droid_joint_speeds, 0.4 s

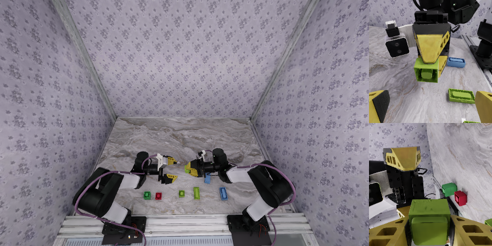R joints 29 94 30 41 -60 78, 232 -8 122, -1 98 -21, -14 -21 -97, 31. L joints -21 88 21 50 67 10, 227 60 134, 4 -99 -13, -99 -6 12, 81. Camera -119 37 875, 68 -3 -73, -2 -100 3

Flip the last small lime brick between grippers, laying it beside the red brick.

[0.01, 0.04, 0.00, 0.60, 0.01, 0.06, 0.78, -0.17, 0.10, 0.06, 0.28, -0.18, -0.07, 0.12]
